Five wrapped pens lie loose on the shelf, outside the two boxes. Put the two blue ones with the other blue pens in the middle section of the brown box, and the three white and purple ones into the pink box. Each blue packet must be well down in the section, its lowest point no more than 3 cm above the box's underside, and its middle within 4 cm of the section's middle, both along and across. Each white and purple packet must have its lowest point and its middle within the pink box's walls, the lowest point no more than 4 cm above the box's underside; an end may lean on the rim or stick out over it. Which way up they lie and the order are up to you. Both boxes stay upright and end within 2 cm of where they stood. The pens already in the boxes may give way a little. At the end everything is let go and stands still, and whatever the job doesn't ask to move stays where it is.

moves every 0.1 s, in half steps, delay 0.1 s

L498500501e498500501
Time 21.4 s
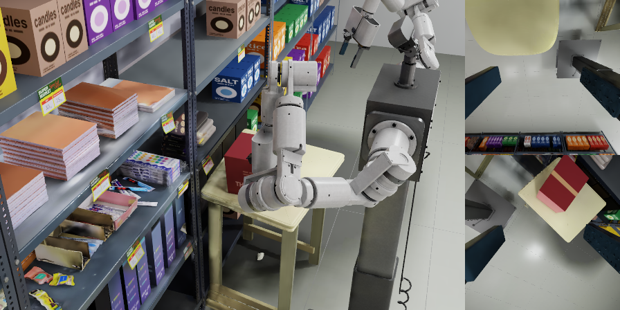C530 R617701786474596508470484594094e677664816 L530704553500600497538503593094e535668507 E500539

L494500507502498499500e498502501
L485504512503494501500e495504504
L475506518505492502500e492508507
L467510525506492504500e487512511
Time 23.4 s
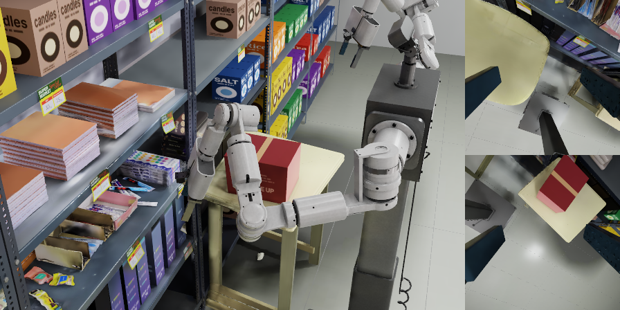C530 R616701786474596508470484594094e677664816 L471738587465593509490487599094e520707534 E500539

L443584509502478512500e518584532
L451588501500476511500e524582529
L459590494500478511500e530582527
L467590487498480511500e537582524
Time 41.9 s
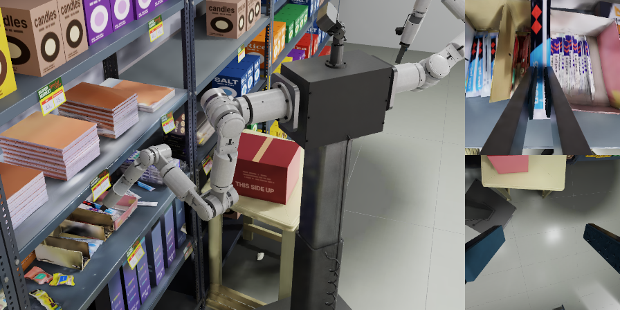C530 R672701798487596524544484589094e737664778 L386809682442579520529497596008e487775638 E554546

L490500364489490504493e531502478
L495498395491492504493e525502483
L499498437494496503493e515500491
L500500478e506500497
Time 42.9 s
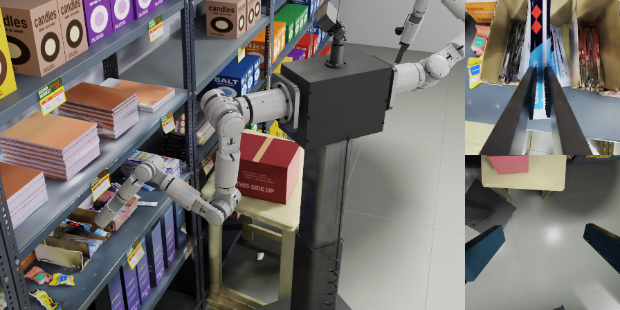C530 R672701799487596524543484589094e736664778 L384809655439578510523505597008e493775634 E554546

L485522505501502496493
L490516502
L490514502
L486520502500502498493
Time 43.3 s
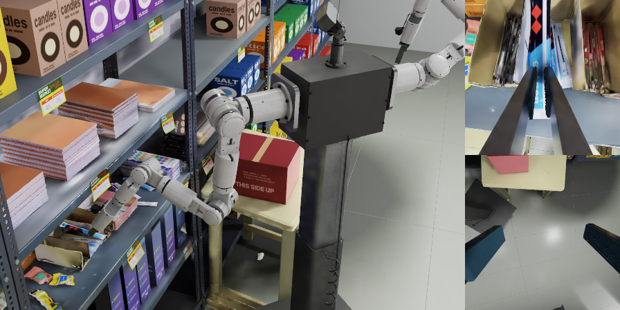C530 R672701799487596524543484589094e736664778 L382813655441580511524504597008e491775633 E554546

L485522505501504496493e482496489
L484522503
L484522503502502498493
L484522503501502496493
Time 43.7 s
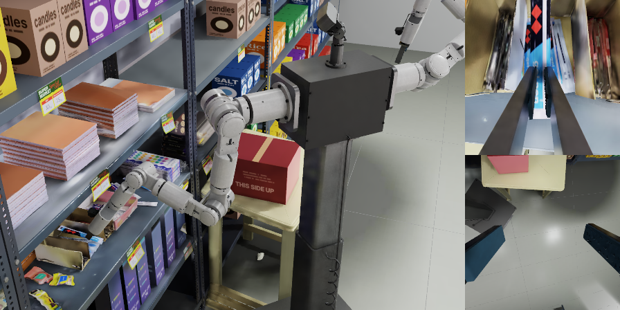C530 R672701799487596524543484589094e736664778 L379818656443581513526503597008e489775632 E554546

L490512502
L490514502
L489520504502502498493
L487522504
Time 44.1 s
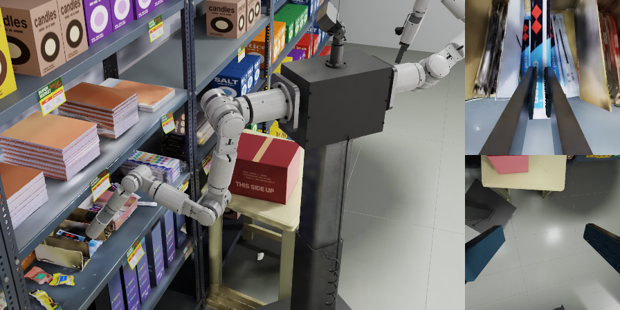C530 R672701799487596524543484589094e736664778 L377822657444582514527502596008e486774632 E554546

L484522503501502496493
L486520502
L490514502
L492514503500502498493
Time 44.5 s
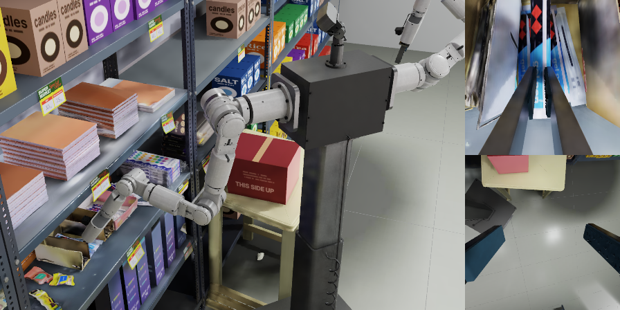C530 R672701799487596524543484589094e736664778 L374827657446583515528501596008e483774632 E554546

L496508501500502498517
L498500500500500500517
L500500500500500500511
hold
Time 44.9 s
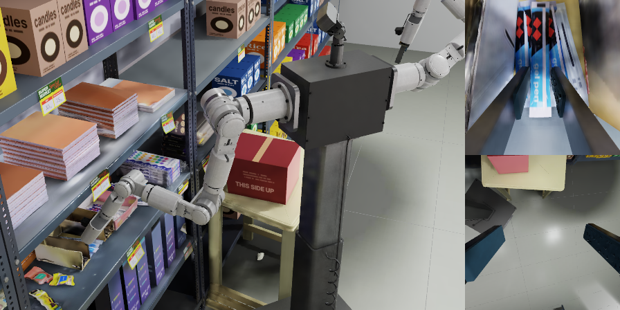C530 R672701799487596524543484589094e736664778 L373828658447584516529500596024e482774632 E554546

hold
hold
L507488503
L513478504
L513474506
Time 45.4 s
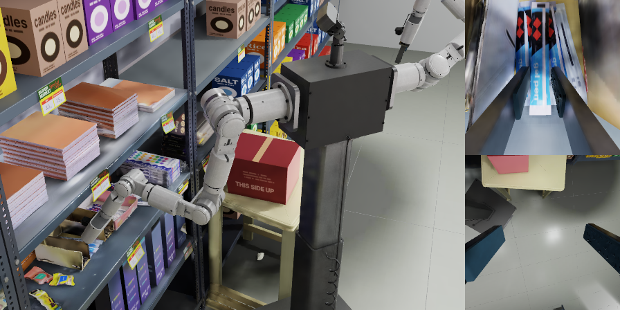C530 R672701799487596524543484589094e736664778 L374827658447583516529500596024e482774633 E554546

L511480506
L511480504500496502505
L513478506500494502505
L516478507500494500500
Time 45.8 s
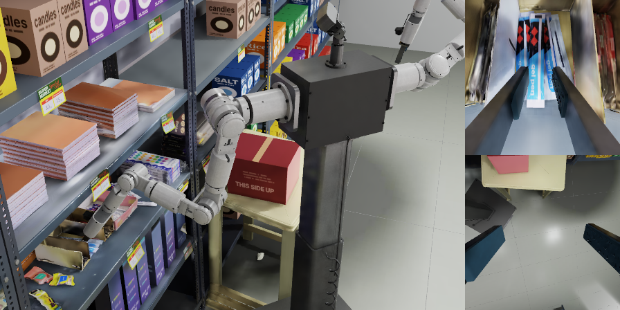C530 R672701799487596524543484589094e736664778 L376822659446583515527500596028e484774634 E554546

L515476505500494502500
L515476505498494502500
L515476505498494502500
L507484505
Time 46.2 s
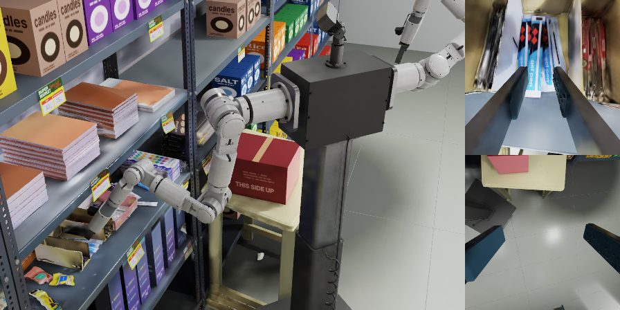C530 R672701799487596524543484589094e736664778 L379817659445582511522502597029e486775636 E554546

L509486505500494500507
L513480506500490502507
L514476508500490502500
L514476508498490502500
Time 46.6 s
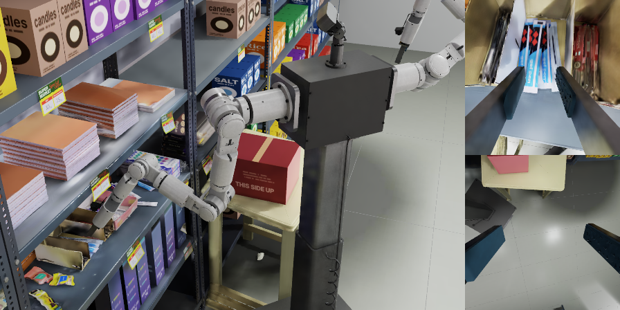C530 R672701799487596524543484589094e736664778 L382813660443582508517502599035e488775639 E554546

L513476506498490502500
L513478506500490502500e506500511
L513478506500490502500
L513476506498492502500
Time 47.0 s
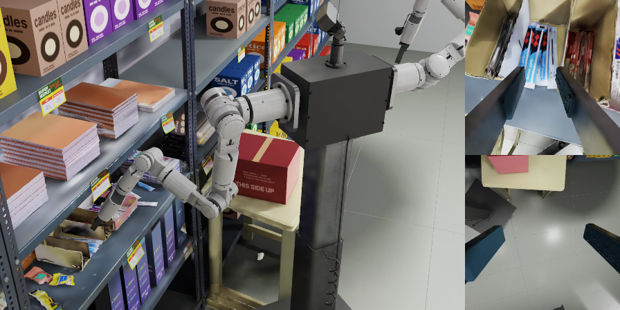C530 R672701799487596524543484589094e736664778 L384809662441581504509502600035e490775644 E554546

L514476508498490502500
L509484506498492502500
L505494503
hold
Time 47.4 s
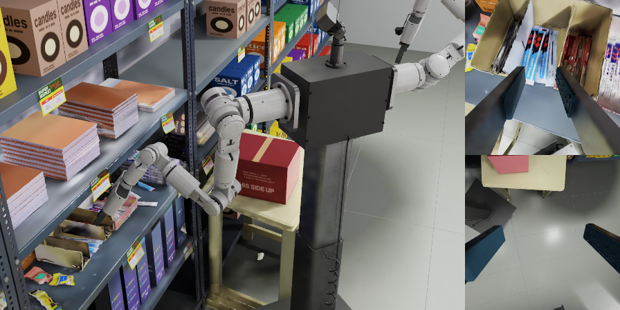C530 R672701799487596524543484589094e736664778 L387805663440580499503504600035e491775647 E554546

hold
hold
L499502516500504500500e498498500
L495508566502512502500e493498507
L498518626504520501500e491496518
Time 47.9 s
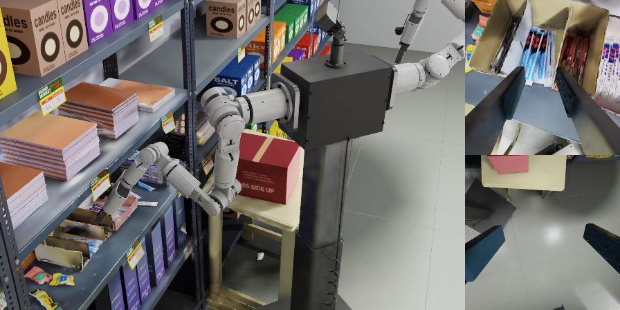C530 R672701799487596524543484589094e736664778 L386805666439579501505503600035e491775648 E554546

L507526679505528503500e489494528
L524532715505536505500e488492535
L547536731505540505500e489490539
L571538727505540503500e487488541
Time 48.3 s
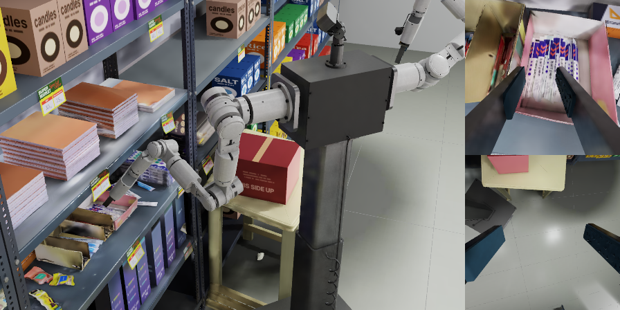C530 R672701799487596524543484589094e736664778 L389811705439578517527500596035e489774653 E554546

L586540710505540503500e489488541
L593540681503536504500e492488536
L589536645503530504500e493488532
L571528601500522502500e496490525
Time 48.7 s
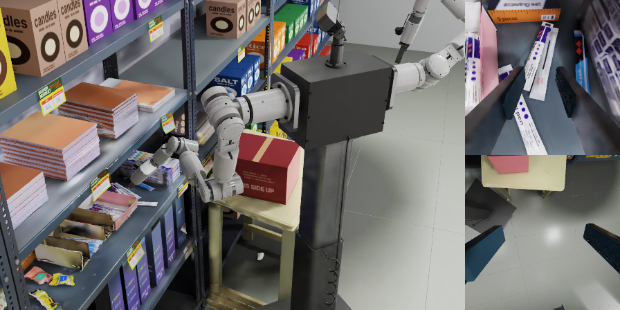C530 R672701799487596524543484589094e736664778 L407820747445575535552498585035e486772661 E554546

L542518555500514502500e497494515
L516506522e499498504
L503502504
hold
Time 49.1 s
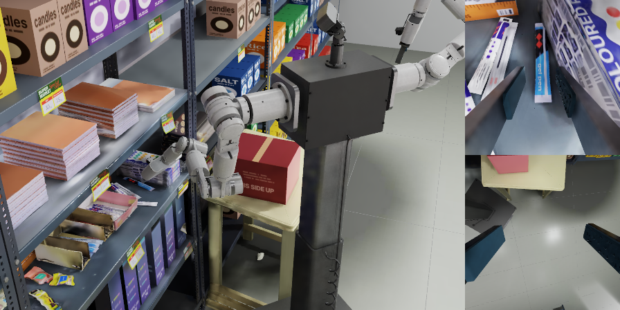C530 R672701798487596524544484589094e737664778 L415823759447574541560498580035e486771664 E554546

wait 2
L500510502498498498500
L501522504
L501520504498498500500
L501522504
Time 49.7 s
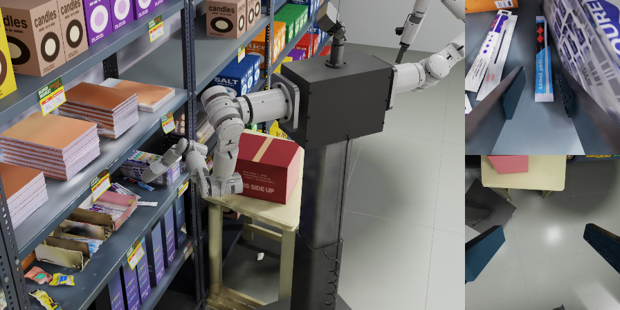C530 R672701798487596524544484589094e737664778 L415826759447575539559499581035e486771665 E554546

L501524504
L500526502498498500500
L500520502
L500512502
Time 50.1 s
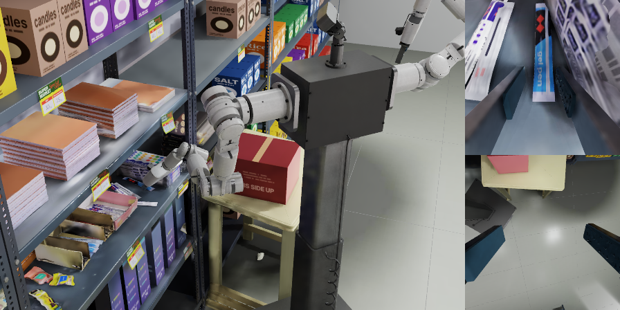C530 R672701798487596524544484589094e737664778 L415831759447576538558500582035e486770666 E554546

L500506500500500500465
L500502500500500500465e489498496
L500500500500500500475e489498496
L500500500498502500489
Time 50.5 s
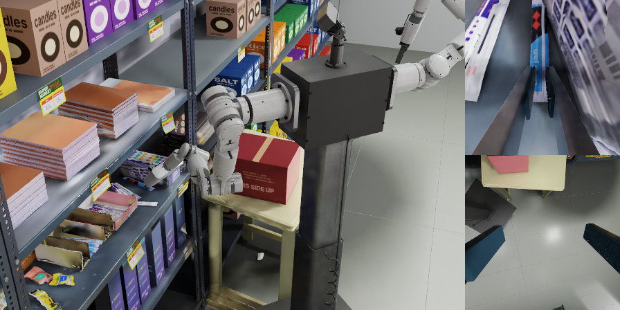C530 R672701798487596524544484589094e737664778 L416832761447576538558499582010e486770667 E554546

L500498500500500500493
L500498500500500500493
L500500500500500500493
L497492494
L496482491
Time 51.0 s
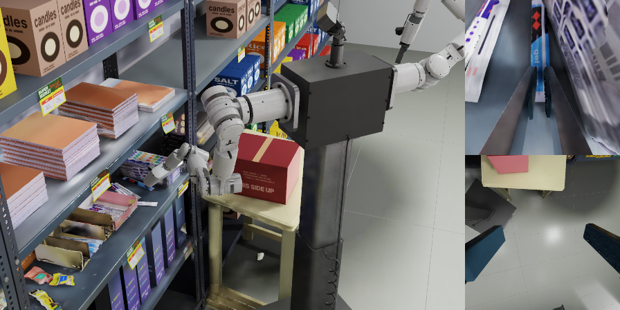C530 R672701798487596524544484589094e737664778 L416832760447576538558500582008e485770666 E554546

L496478491500502500493
L494476489500506500493
L494474489
L496476487502504498493
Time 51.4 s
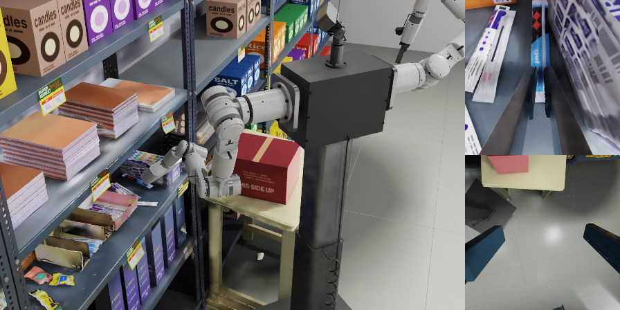C530 R672701798487596524544484589094e737664778 L415827758448576539560500580008e484771664 E554546

L496480491
L494480491502504500493
L494476491502506500493
L496480491502506500493
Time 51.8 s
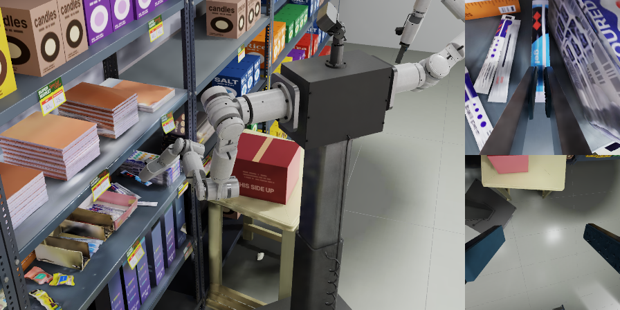C530 R672701798487596524544484589094e737664778 L414823756450575542563498578008e483771661 E554546

L499492494
hold
hold
hold
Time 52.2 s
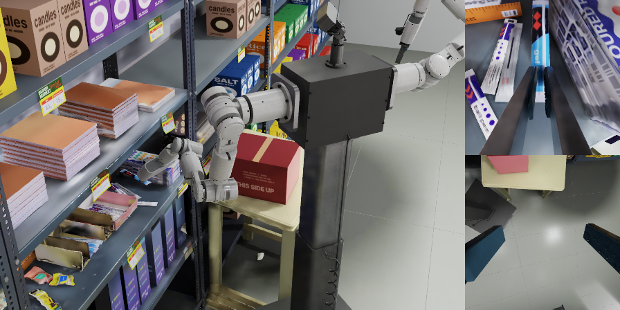C530 R672701799487596524544484589094e737664778 L413821755451575543564498577008e482771659 E554546

hold
L495496497e500498502
L478486482500496500493e502500500
L458478459502490498493e505502495
L440470436504486499493e510506490
L427466412504484499493e516508485
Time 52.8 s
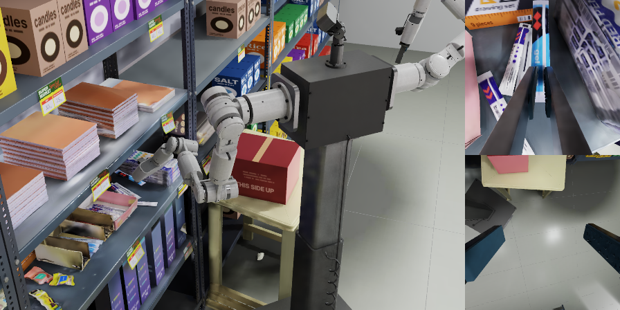C530 R672701798487596524544484589094e737664778 L406818749449575542560497580008e483772658 E554546

L420468384502480500493e520508484
L418472360502478500493e523508484
L424478339500476502493e525508481
L436482323498474502493e527508481
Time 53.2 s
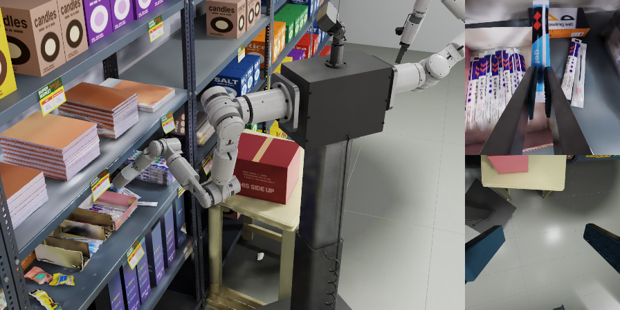C530 R672701798487596524544484589094e737664778 L389811722443574535549496587008e486774655 E554546

L450488314496474501493e526506485
L467494319494476499493e524506488
L484498332492478499493e523504490
L494500355494480499493e521504492
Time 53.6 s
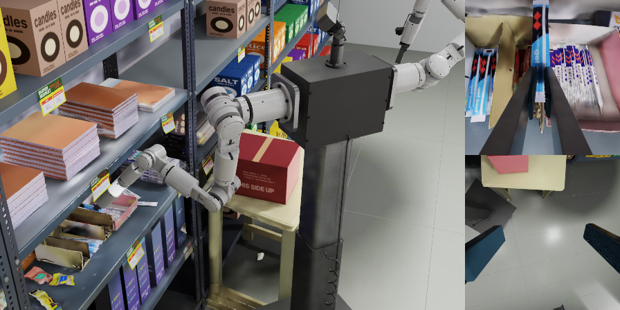C530 R672701798487596524544484589094e737664778 L380809684437575521532500595008e492775651 E554546

L503502390496486499493e515502493
L505500436496492501493e511500496
L502500477e506500499
hold
